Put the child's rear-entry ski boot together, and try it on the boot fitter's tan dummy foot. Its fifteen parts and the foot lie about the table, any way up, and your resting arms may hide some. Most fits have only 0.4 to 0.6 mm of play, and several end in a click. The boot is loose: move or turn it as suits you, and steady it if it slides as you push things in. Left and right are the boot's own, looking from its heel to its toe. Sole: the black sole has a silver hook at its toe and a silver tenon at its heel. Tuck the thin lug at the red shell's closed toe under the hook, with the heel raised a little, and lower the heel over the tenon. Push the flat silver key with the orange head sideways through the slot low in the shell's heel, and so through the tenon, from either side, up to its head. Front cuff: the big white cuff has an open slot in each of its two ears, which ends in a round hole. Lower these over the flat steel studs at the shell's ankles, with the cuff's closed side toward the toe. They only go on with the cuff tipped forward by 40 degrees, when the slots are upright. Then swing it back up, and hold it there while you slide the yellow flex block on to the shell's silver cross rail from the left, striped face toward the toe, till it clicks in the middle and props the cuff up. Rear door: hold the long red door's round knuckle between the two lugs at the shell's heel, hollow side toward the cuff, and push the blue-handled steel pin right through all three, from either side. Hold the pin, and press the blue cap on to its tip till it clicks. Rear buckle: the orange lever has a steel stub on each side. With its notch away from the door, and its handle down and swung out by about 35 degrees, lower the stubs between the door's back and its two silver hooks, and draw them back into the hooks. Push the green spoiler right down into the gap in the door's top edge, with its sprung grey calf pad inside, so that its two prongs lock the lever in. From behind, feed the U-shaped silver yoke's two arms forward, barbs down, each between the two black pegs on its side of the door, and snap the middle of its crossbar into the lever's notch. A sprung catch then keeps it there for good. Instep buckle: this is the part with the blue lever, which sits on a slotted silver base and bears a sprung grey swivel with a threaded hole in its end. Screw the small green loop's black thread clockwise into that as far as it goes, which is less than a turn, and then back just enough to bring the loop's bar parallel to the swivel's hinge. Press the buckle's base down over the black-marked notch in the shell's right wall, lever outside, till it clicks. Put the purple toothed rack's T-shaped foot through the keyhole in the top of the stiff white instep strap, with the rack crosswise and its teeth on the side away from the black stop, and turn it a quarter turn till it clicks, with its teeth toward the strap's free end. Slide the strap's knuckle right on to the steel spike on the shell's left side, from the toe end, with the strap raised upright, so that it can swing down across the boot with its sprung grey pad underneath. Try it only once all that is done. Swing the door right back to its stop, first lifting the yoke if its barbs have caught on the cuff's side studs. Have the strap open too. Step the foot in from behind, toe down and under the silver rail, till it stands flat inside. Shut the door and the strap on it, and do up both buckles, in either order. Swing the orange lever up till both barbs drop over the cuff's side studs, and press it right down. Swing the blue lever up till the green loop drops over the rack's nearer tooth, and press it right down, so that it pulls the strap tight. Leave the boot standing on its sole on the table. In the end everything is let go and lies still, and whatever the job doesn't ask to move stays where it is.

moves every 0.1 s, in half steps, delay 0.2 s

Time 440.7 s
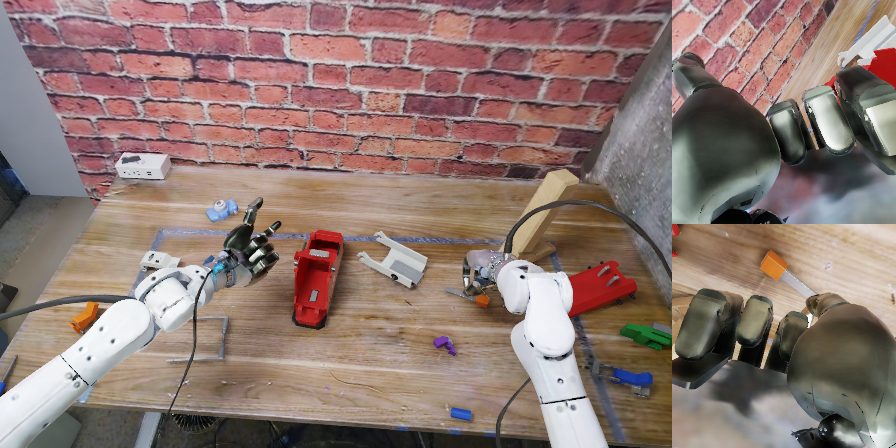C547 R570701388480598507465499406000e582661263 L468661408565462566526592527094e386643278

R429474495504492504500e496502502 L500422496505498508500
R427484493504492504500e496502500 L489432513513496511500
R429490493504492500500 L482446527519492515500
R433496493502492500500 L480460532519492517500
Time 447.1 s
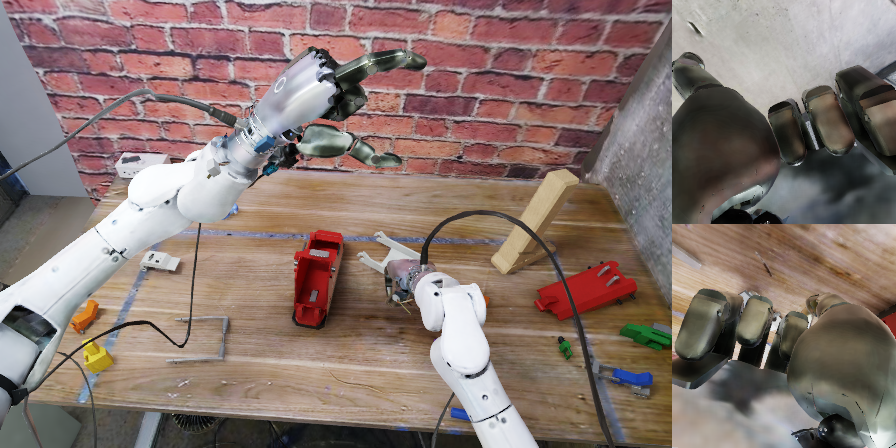C547 R529702382474596506479500402000e571665263 L521574354597522499522406524094e399623311

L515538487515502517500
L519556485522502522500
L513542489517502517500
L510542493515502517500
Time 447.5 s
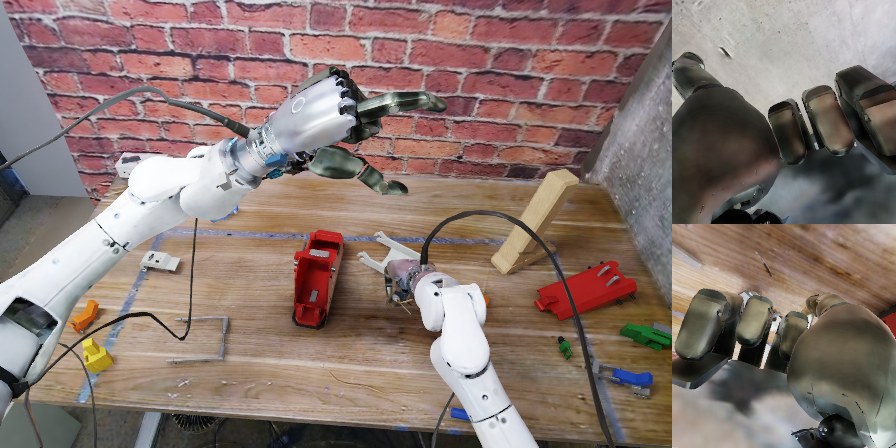C547 R529702382474596506479500402000e571665263 L525583351594535500535407511094e399621312

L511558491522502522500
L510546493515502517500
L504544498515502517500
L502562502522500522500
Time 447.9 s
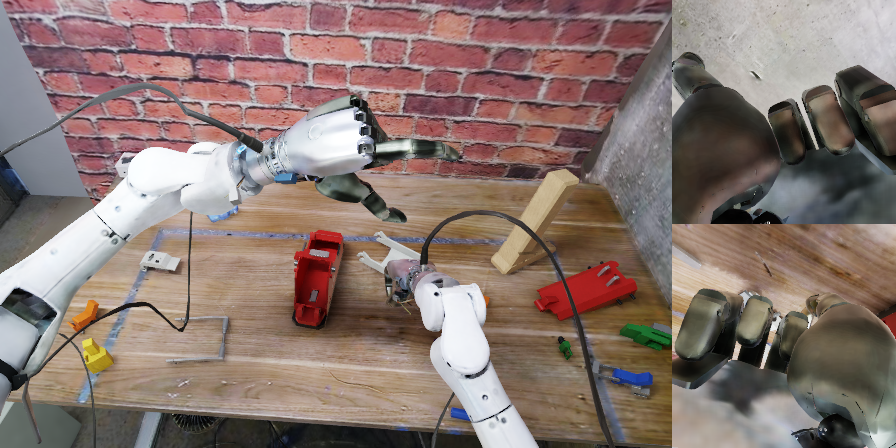C547 R529702382474596506479500402000e571665263 L527593349589546504546411500094e399618314

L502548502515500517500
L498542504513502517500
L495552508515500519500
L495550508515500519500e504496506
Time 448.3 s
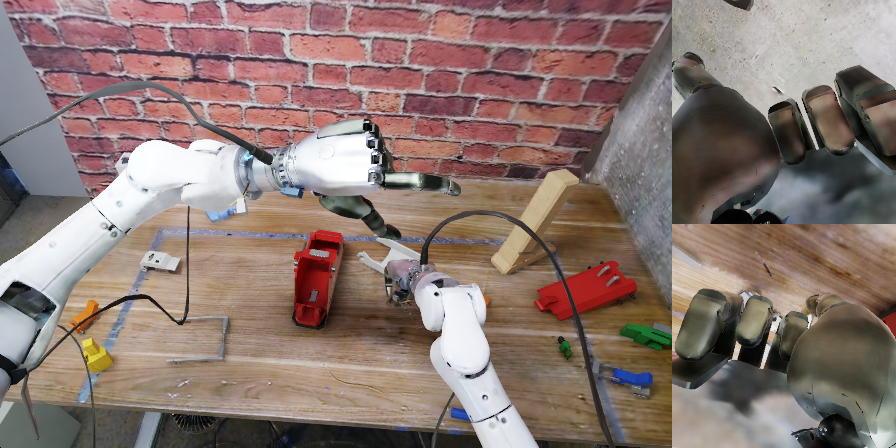C547 R529702382474596506479500402000e571665263 L527602349583556509556418490094e400617314

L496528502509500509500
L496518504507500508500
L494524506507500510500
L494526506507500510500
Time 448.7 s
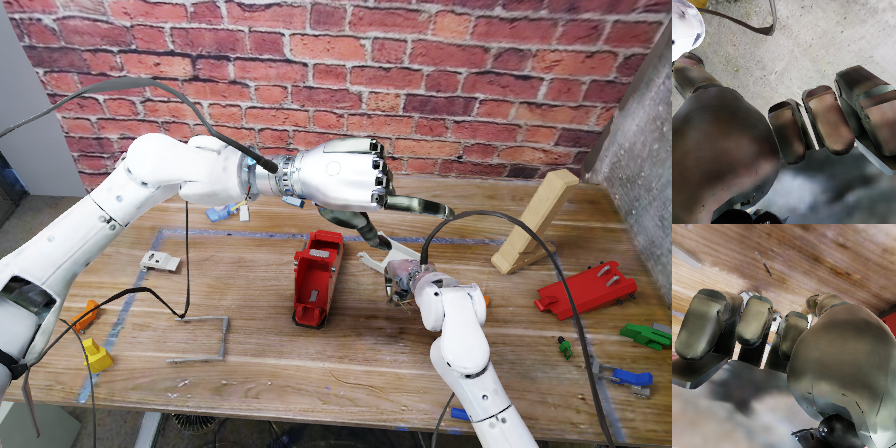C547 R529702382474596506479500402000e571665263 L526609350577562514564424484094e400615315

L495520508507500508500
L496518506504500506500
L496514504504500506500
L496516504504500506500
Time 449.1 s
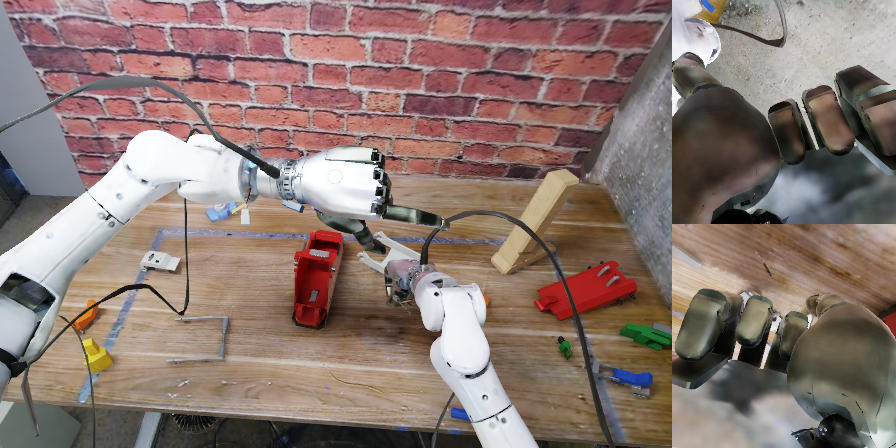C547 R529702382474596506479500402000e571665263 L525614351573566517568429480094e400614316

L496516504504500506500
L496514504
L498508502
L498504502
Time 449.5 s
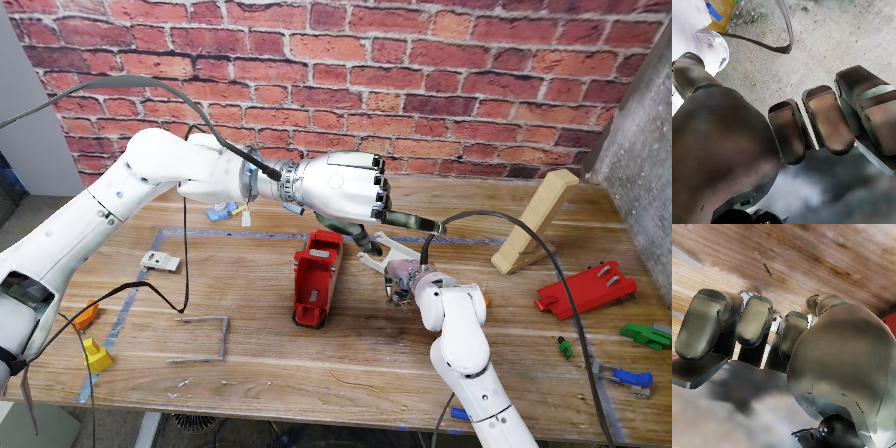C547 R529702382474596506479500402000e571665263 L525616352571568519570432479094e400614316

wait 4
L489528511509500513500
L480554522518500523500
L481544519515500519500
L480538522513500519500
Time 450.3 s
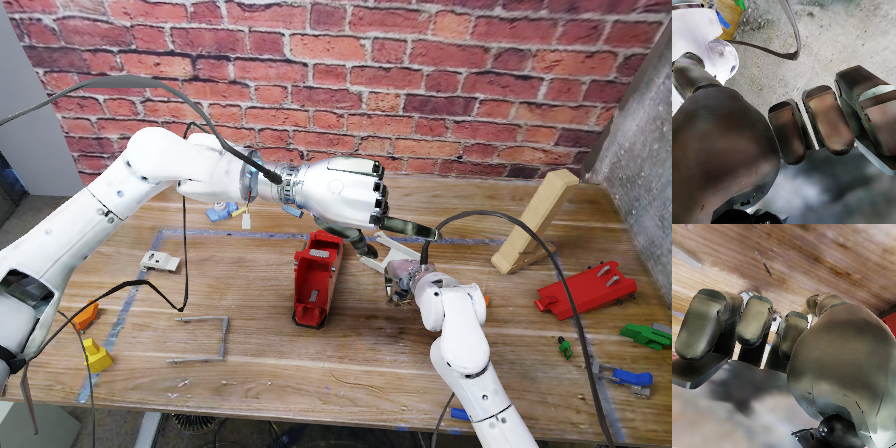C547 R529702382474596506479500402000e571665263 L523622354565572523575439475094e400613316

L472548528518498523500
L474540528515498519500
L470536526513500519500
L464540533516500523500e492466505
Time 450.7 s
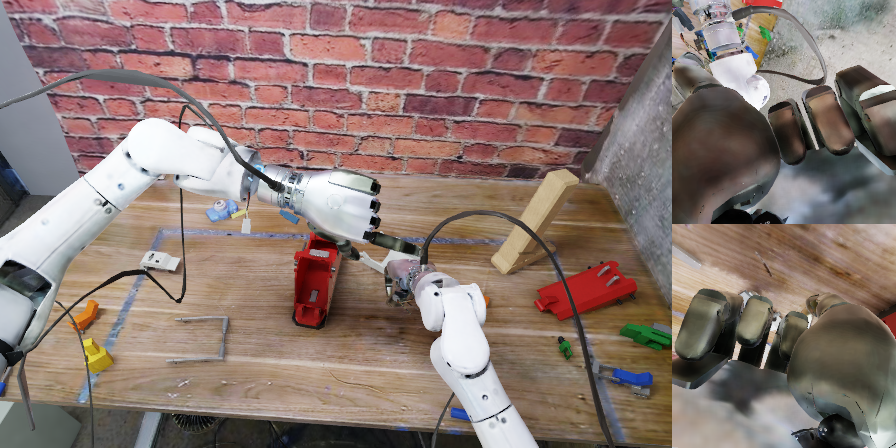C547 R529702382474596506479500402000e571665263 L518631359555578531583453470094e400609317

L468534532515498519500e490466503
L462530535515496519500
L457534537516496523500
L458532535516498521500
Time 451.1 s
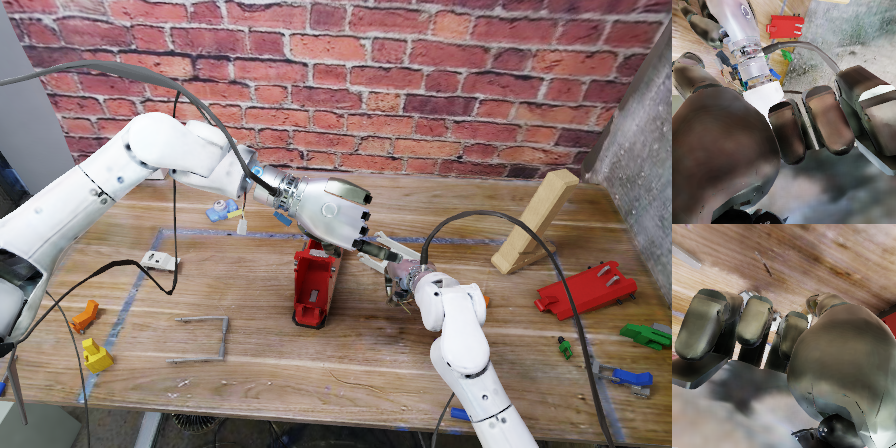C547 R529702382474596506479500402000e571665263 L511639366543581540589469467094e400605318

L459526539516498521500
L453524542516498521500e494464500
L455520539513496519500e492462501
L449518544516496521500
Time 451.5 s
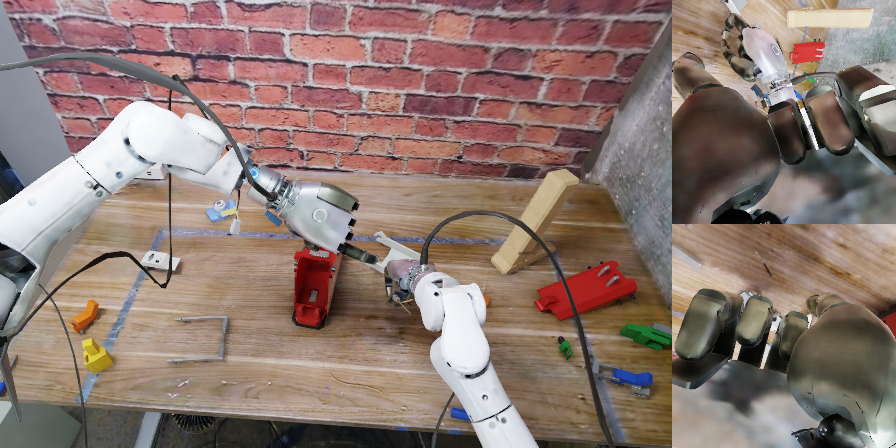C547 R529702382474596506479500402000e571665263 L502646373530582549593487466094e399601318

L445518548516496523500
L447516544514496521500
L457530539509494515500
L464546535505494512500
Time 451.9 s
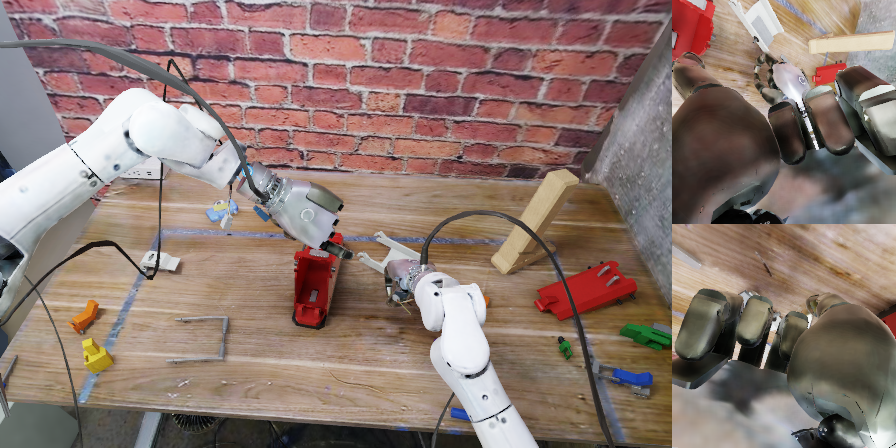C547 R529702382474596506479500402000e571665263 L492650383516580558595504468094e398596318

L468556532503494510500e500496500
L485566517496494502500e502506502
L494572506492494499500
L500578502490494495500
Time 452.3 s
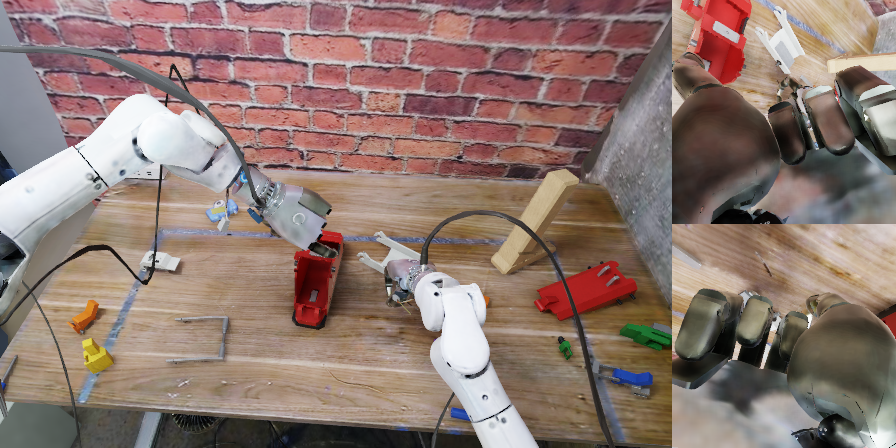C547 R529702382474596506479500402000e571665263 L486661389509579560596510473094e399597319

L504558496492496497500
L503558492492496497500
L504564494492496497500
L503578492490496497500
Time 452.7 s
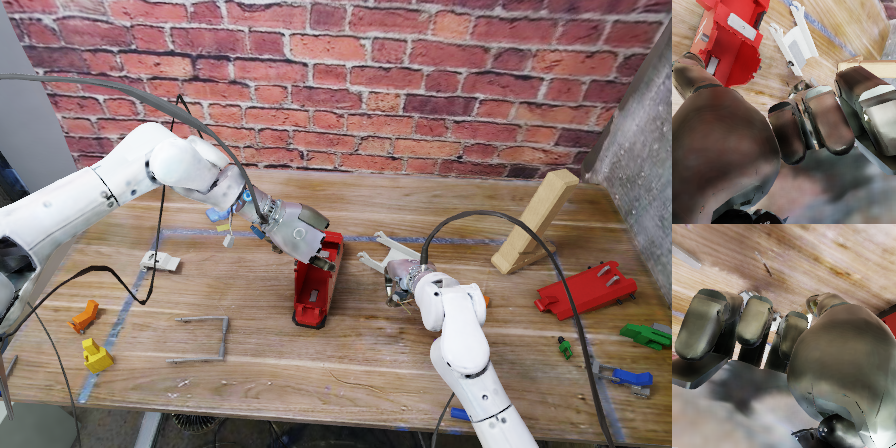C547 R529702382474596506479500402000e571665263 L486673389509582556597506476094e400602319

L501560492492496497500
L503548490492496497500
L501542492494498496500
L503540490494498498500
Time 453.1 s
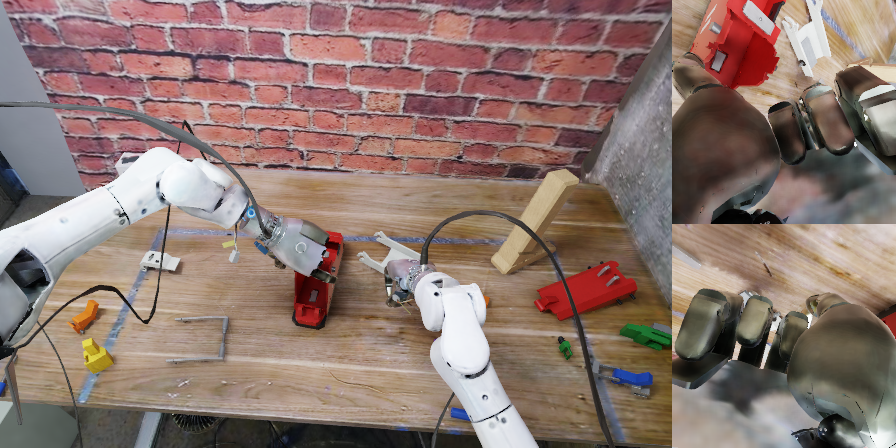C547 R529702382474596506479500402000e571665263 L486683388509585552597503478094e401606318

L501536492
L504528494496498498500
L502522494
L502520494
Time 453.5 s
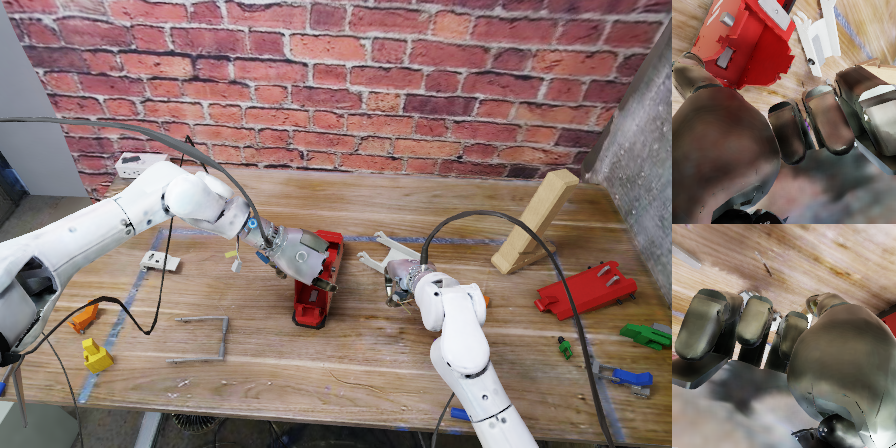C547 R529702382474596506479500402000e571665263 L486689387509586550598502479094e402609318

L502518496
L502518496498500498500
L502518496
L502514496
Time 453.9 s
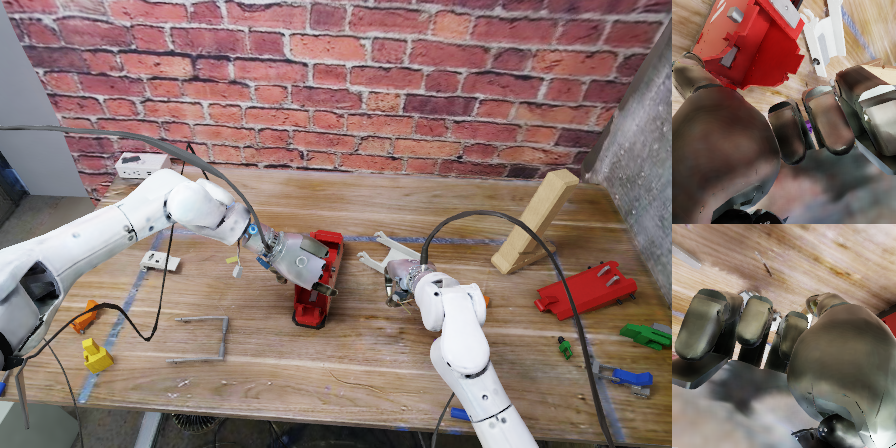C547 R529702382474596506479500402000e571665263 L486692386510586549598501479094e402610318

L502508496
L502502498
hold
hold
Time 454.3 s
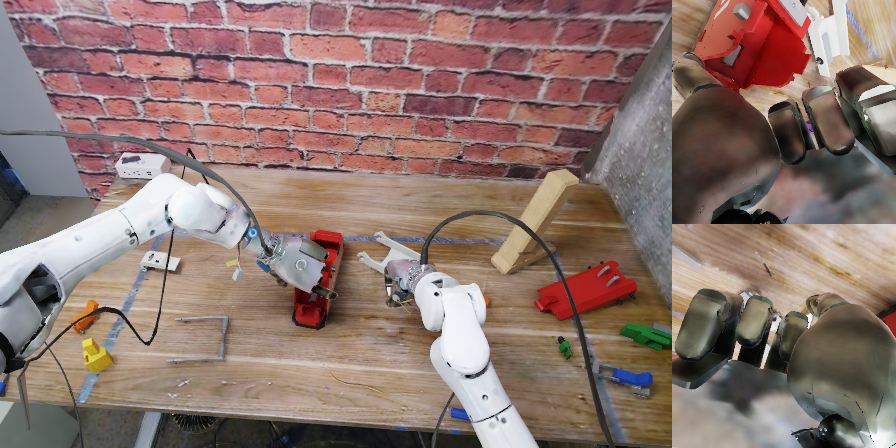C547 R529702382474596506479500402000e572665263 L486693386510587549598501479094e403611318

R530494504502504504540 L505512508498498500500
R559490506502508506540 L507522516
R581490506502510504527 L507528518
R581490504500508504506 L505530516
R581488504500508504500 L505530516
R581488504502508504500 L505530516
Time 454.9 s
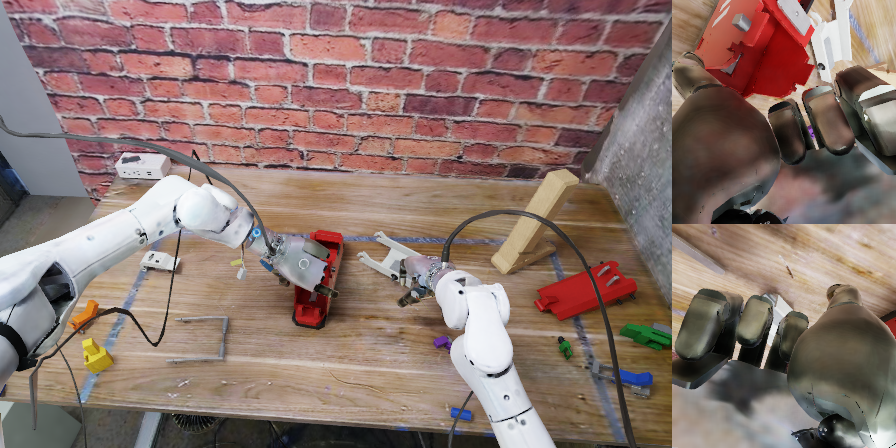C547 R542699384470595509474500403039e577664260 L487698390509587549598500480094e407613320

R581494504502510504500 L505520508500500498487
R583500504500510504500 L502510502500500498487
R581504504500508506500 L500504498500500500494
R581514504502508506500 L498502500500498500460
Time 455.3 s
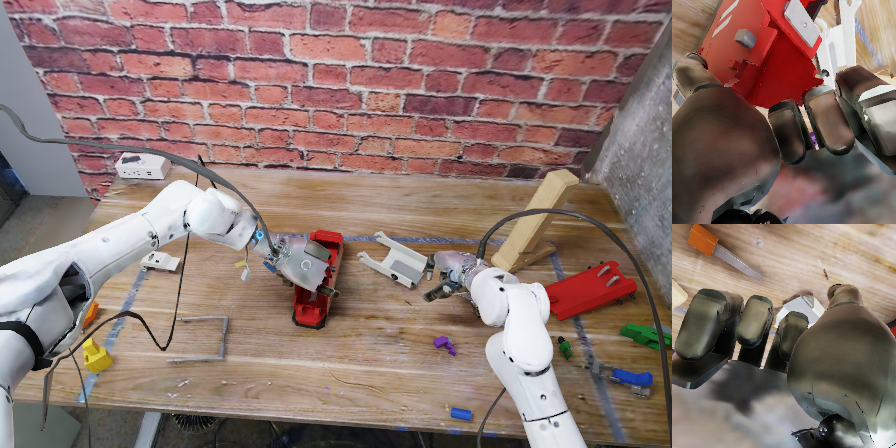C547 R555697385467594511469501405039e581663258 L488701391510587549598500480082e410614321

R582526502500510504500 L498500500500500500460
R578534498498510504500 L500500498500500500460
R574534501500508504500e525488488 L500500500500500500460
R574536503500508504500e525488490 L500500500500500500460
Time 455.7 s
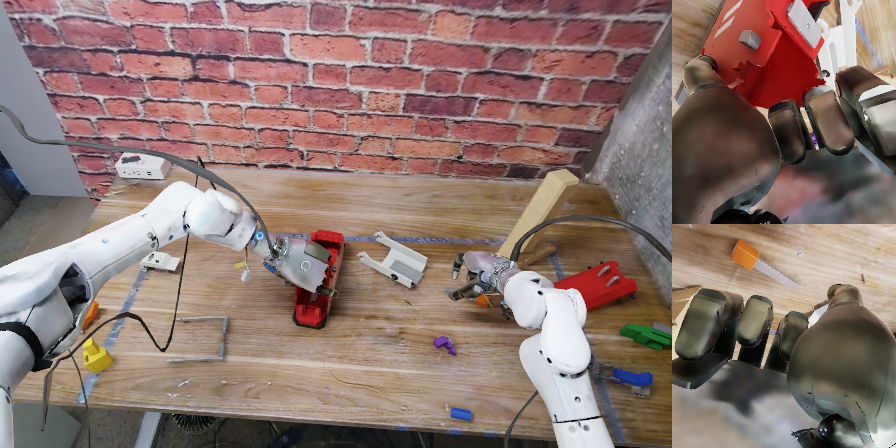C547 R570700387464592515464501407039e585661256 L488701391510587549598500480073e410614320

R572536499498508502500
R548526498
R538520499500504502500
R534518500
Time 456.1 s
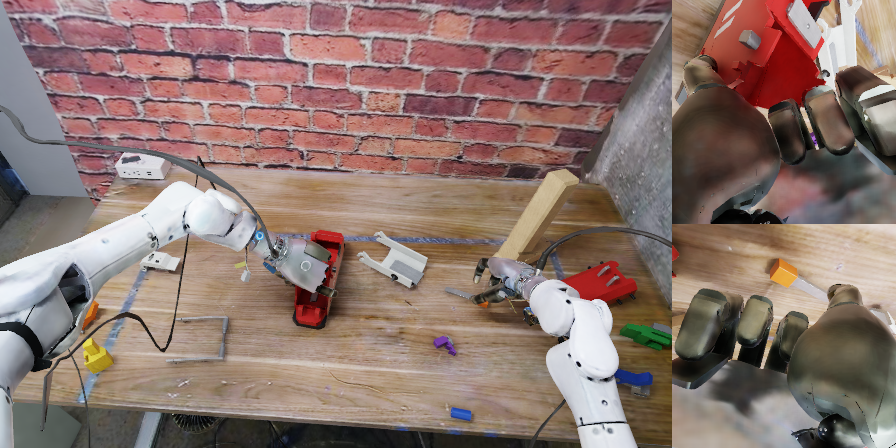C547 R581705387463591517460501408039e588660255 L488701391510587549598500480073e410614320

R536518499500504502500
R530516498
R524512500500504502500
R520510501
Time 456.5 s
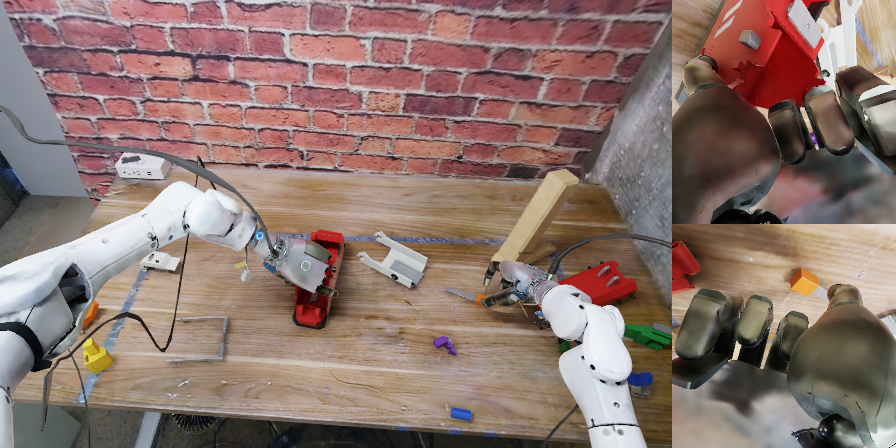C547 R586708388462591518459501409039e589659255 L488701391510587549598500480073e410614320

R516508501
R514506501500502502500
R516506501
R516506501
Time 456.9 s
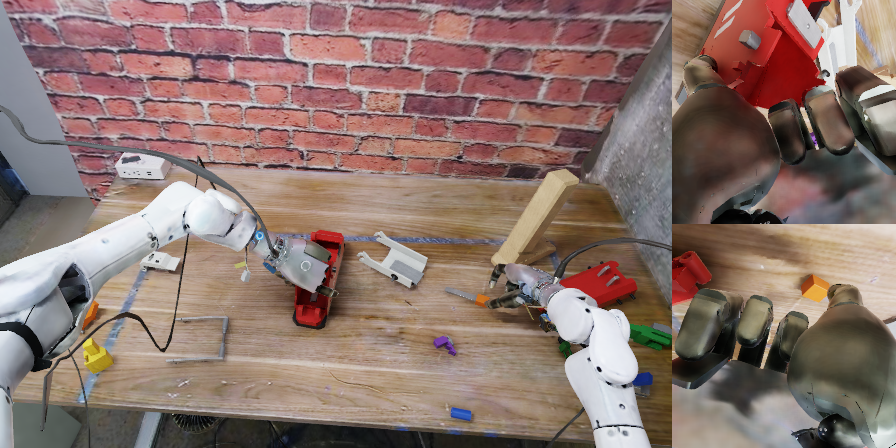C547 R589709388461590519457500410039e590659255 L488701391510587549598500480073e410614320

R510504501
R506500502
hold
hold
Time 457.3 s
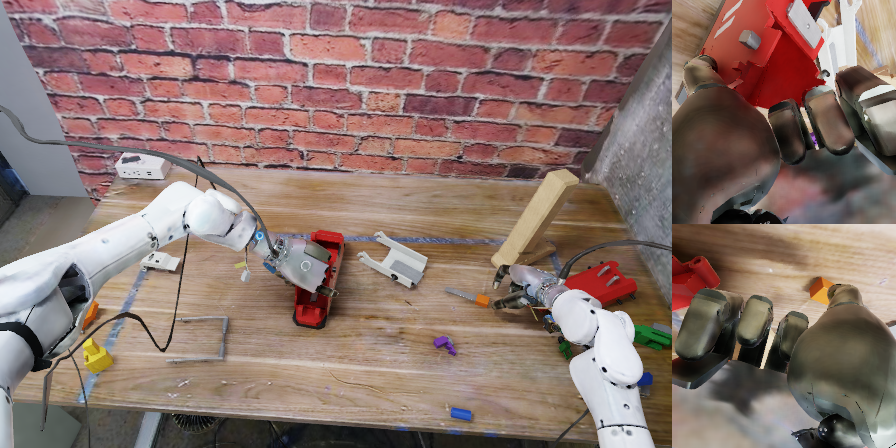C547 R591710388461590519457500410039e590659256 L488701391510587549598500480073e410614320

hold
R496514500
R492526503
R488532501
R486528501
R488522503
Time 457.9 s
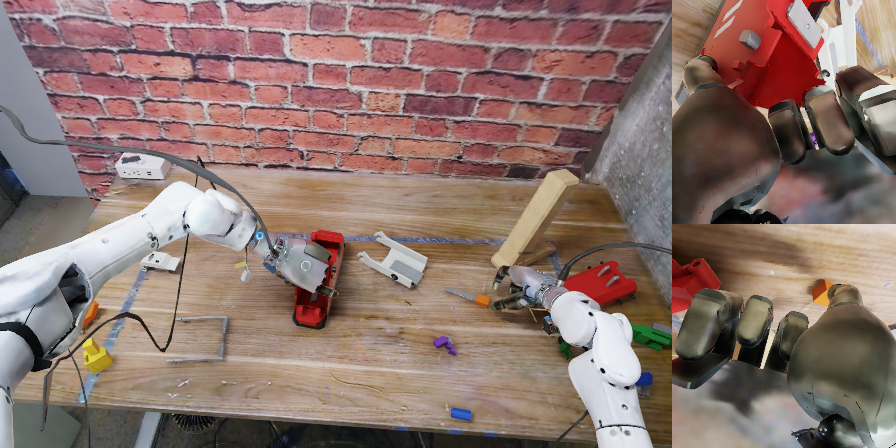C547 R591714389461590519456501410039e589659256 L488701391510587549598500480073e410614320

R488518503
R488518503
R488518503
R488516501
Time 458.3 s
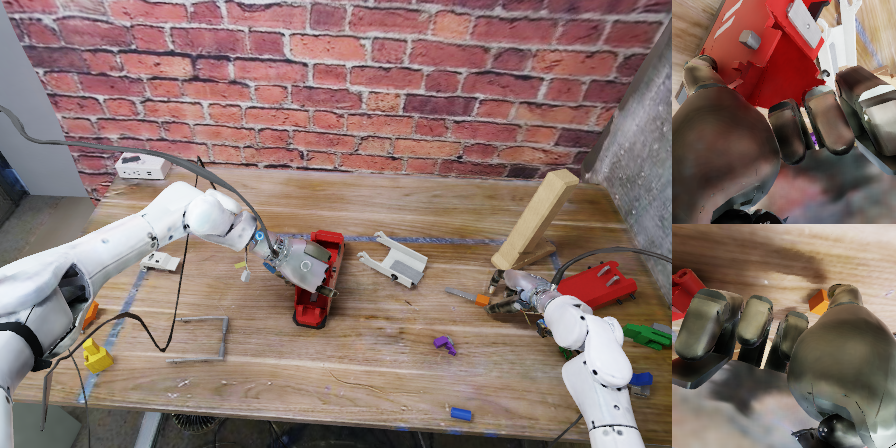C547 R590717389461590519456501410039e588659257 L488701391510587549598500480073e410614320

R490512501498498502487
R492508501498498502487
R494504502500500500495
R494504500
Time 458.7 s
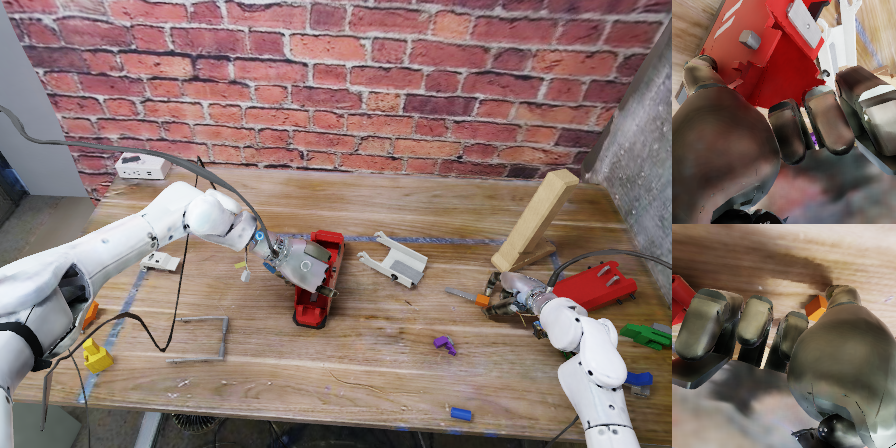C547 R589718389461590519457500410028e588659257 L487701391510587549598500480073e410614320

R494504498
R494504498
R494504498
R494504498
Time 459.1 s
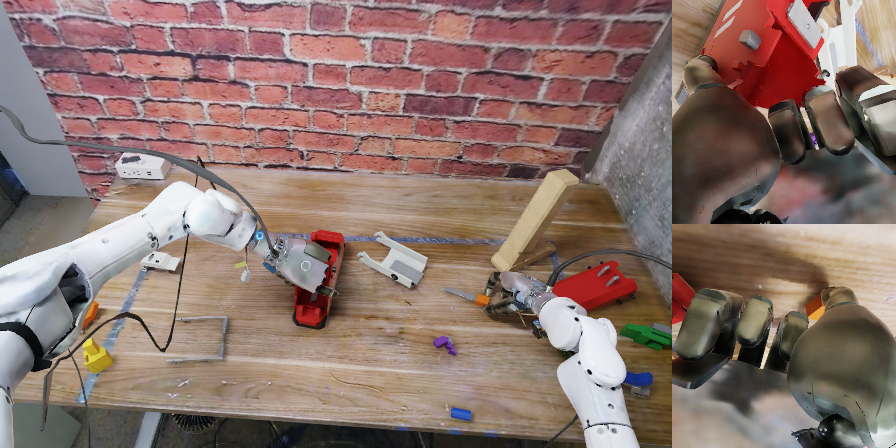C547 R589719390461590519457500410028e588659258 L487701391510587549598500480073e410614320

R494504498
R494504498
R496504498
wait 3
R500502498500500500472
R500502498500500500472
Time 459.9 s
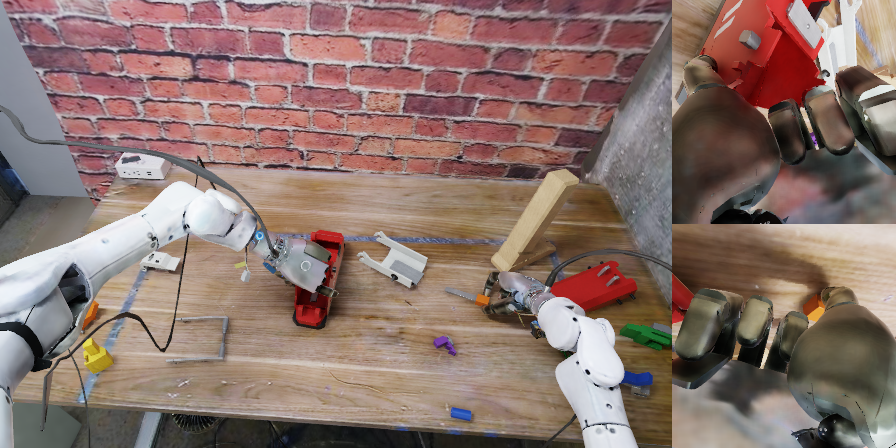C547 R588719390461590519457500410028e588660258 L487701391510587549598500480073e410614320

R500502498498500500484
R500500498498500500484
R500500498500500500484
R500488500
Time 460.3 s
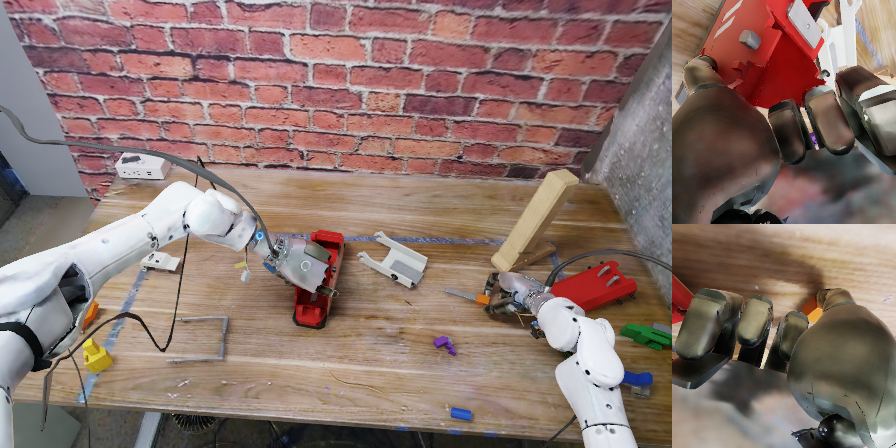C547 R588719390461590519457500410020e588660257 L487701391510587549598500480073e410614320

R500478500
R492456501
R484444501
R488460503
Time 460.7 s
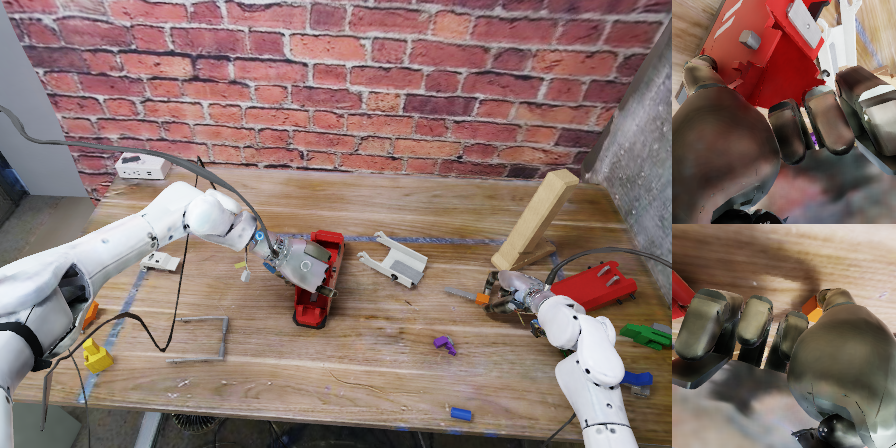C547 R587714389461590518457500410020e588660257 L487701391510587549598500480073e410614320

R498482502
R504498500
R504498500
hold
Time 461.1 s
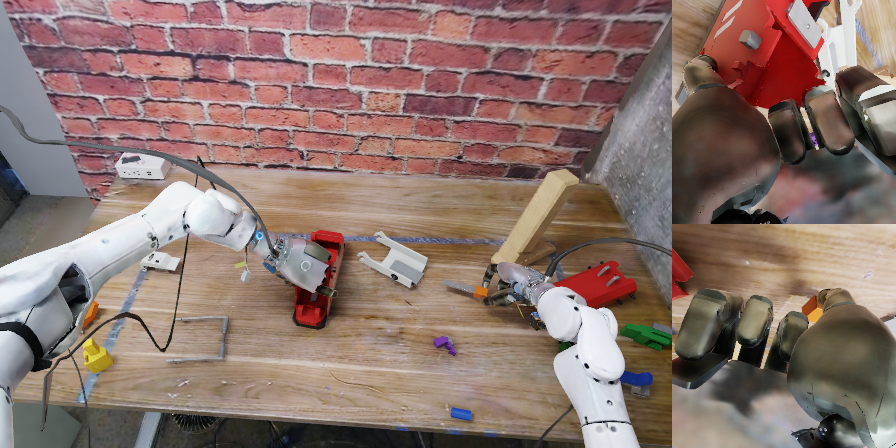C547 R584710389460590517458498409020e588659260 L487701391510587549598500480073e410614320

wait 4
R466476506490490507490
R431452513483480515490
R412426529483474517490
R412422533483474515490
R412424533483474515490
R408424533483476517490
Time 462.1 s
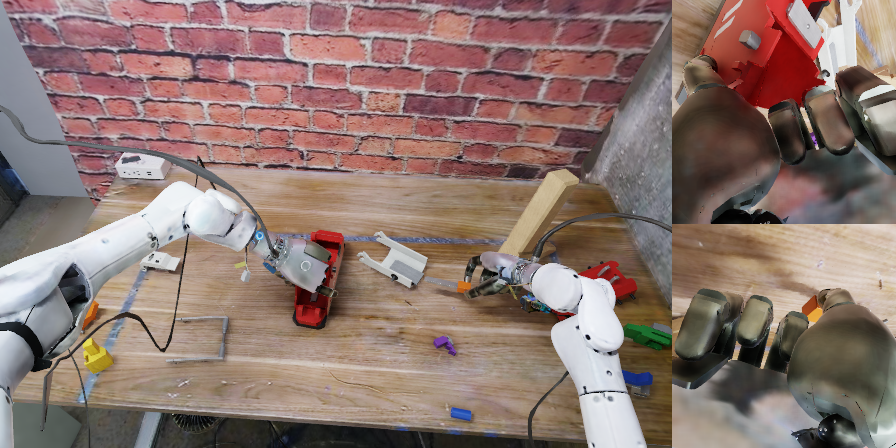C547 R570702390449586498472482406020e588655269 L487701391510587549598500480073e410614320

R406424531483476517490
R404424531483474517490e491434595
R404424531483474517490e489422597
R414428528481474513490
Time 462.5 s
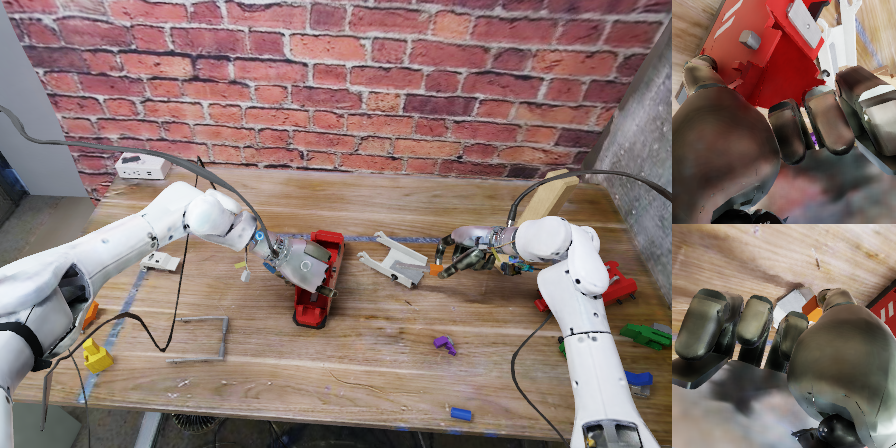C547 R549688395440576475495465407020e584644289 L487701391510587549598500480073e410614320

R414426528481476515490
R402422529483474517490
R435446523491484511490e467424565
R471470514498494504490e492460527
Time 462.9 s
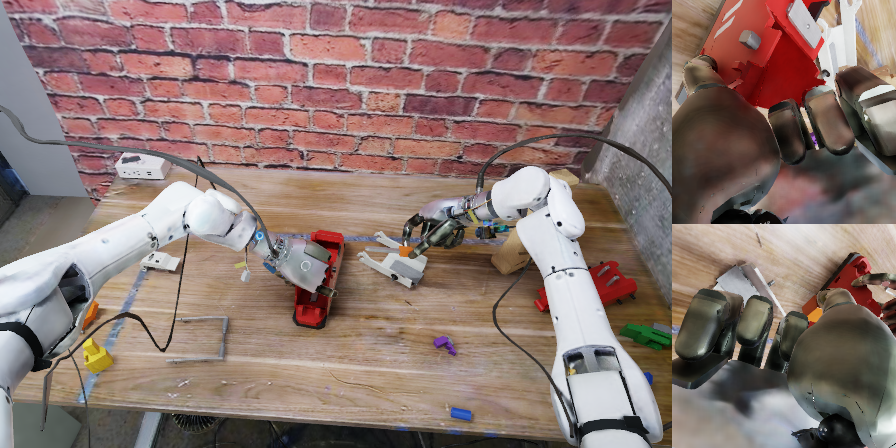C547 R535678398438566457512453412020e580633302 L487701391510587549598500480073e410614320

R502496506
R508502501
hold
hold
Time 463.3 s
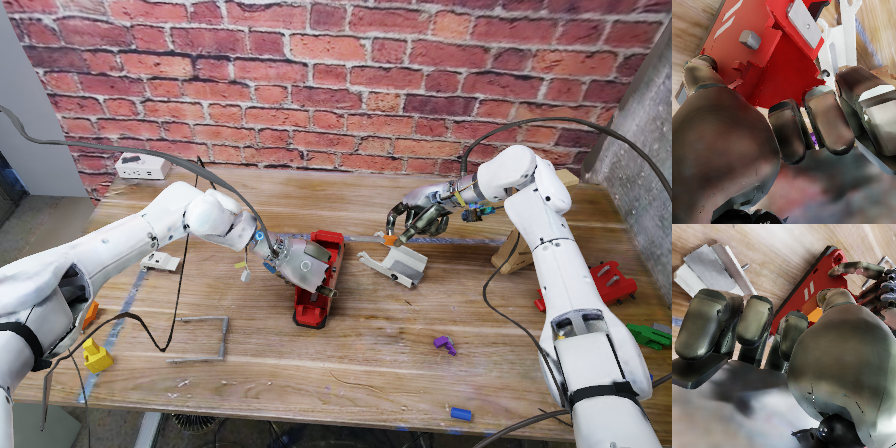C547 R532674399439564454515453413020e578626308 L487701391510587549598500480073e410614320

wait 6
R533478488508508495490
R568454475517514491490
R594446463521516488490
R597454457521516486490e606512408
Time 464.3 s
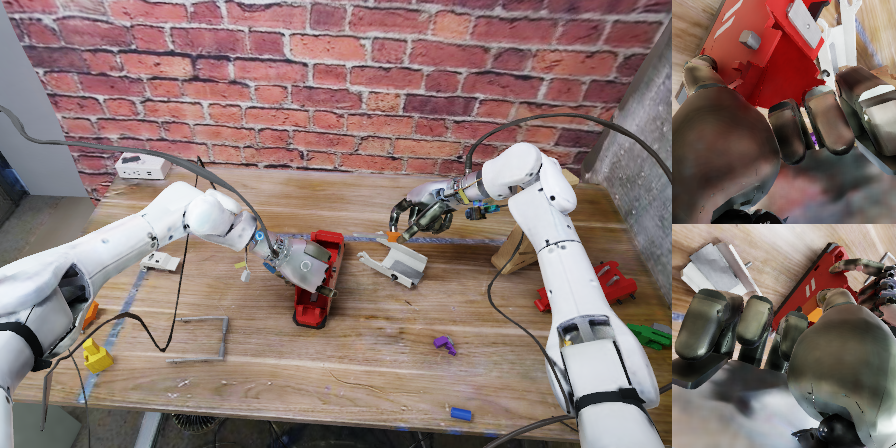C547 R537668398438568461510458410020e584628302 L487701391510587549598500480073e410614320

R571486457523516486490e597512401
R559524456523518480490
R509560459513512487490
R478576470507508491490
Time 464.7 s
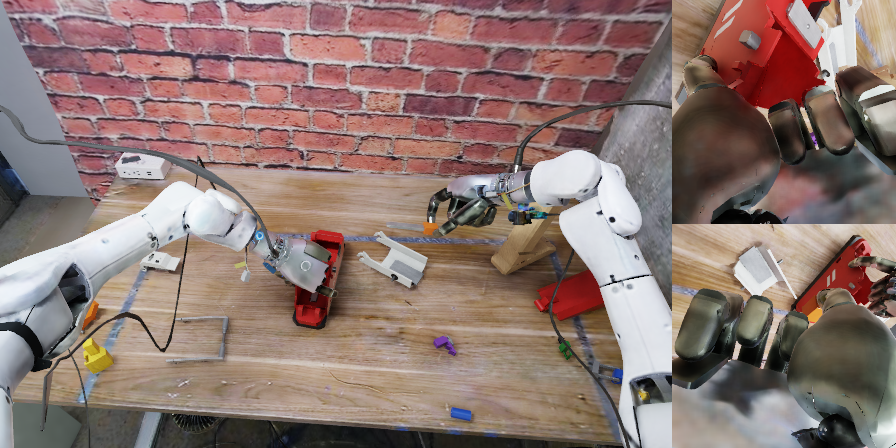C547 R551662392441578482496474403020e598634287 L487701391510587549598500480073e410614320

R460578477506506496490e501532458
R456576479506504498490e497530462
R460578479506504496490
R462576481506506496490
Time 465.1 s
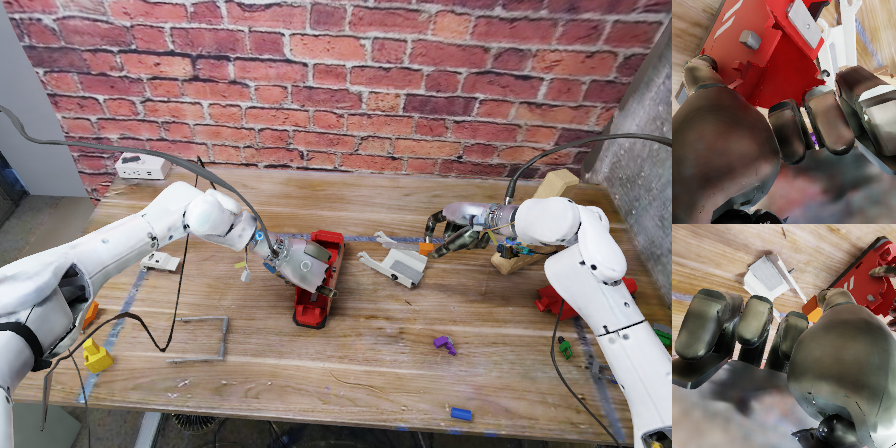C547 R546674389443582491489482402019e600641276 L487701391510587549598500480073e410614320

R454574479506504498490
R452574479506504498490
R453574481504504498490
R452574479504504498490
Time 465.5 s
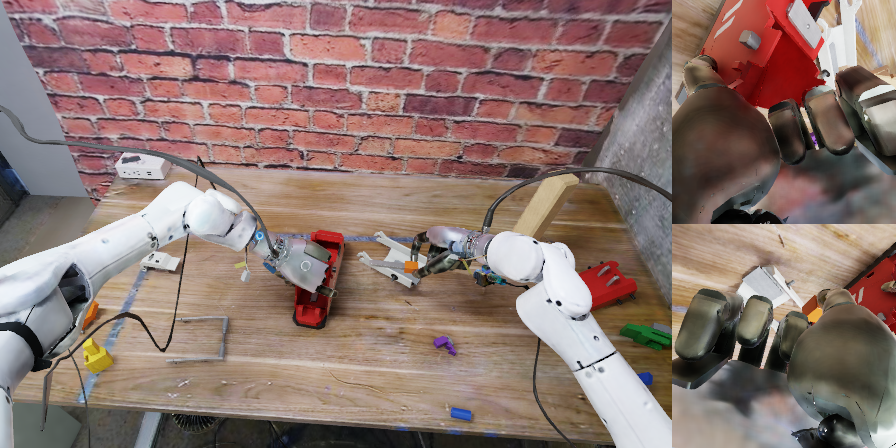C547 R540687388446584499484488402019e598647270 L487701391510587549598500480073e410614320

R453572481506506498490
R455568481506504498490
R465548483
R473538486500502500490
